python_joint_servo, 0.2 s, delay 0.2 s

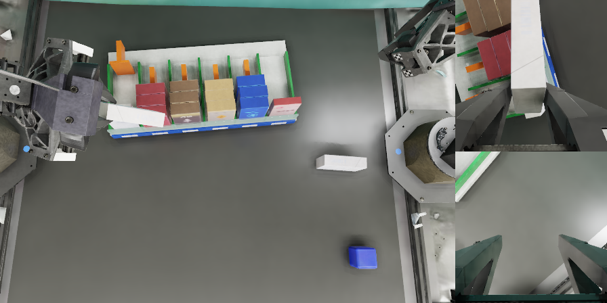R joints -43 -42 46 1 60 -1, 154 -295 215, 29 33 -90, 75 -67 0, 43. L joints -3 -28 38 13 54 6, 22 164 221, 17 -46 -87, -94 18 -28, 19. Camera -137 -3 677, 21 -3 -98, 1 -100 4
right.servo_j([-0.745, -0.739, 0.807, 0.016, 1.049, -0.017])
right.gripper.move(0.043)
left.servo_j([-0.061, -0.492, 0.660, 0.233, 0.938, 0.101])
left.gripper.move(0.019)

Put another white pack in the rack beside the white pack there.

left.servo_j([0.258, -0.227, 0.343, 0.083, 1.511, 0.224])
left.gripper.move(0.008)
